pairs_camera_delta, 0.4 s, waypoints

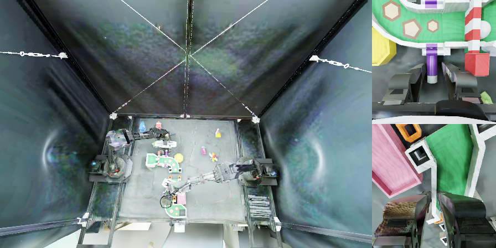R -65 414 1114, 3 33 94, -89 -41 18, 6. L -149 212 1237, -4 70 71, -100 -3 -3, 27. Camera 1226, 2 -45 -90

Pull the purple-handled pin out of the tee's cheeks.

R: position x=-2 y=-6 z=-4 rotation rx=+0.0 ry=-0.6 rz=+0.8 grip=-6 | L: position x=+5 y=-6 z=-5 rotation rx=+0.8 ry=+1.0 rz=-1.0 grip=-1
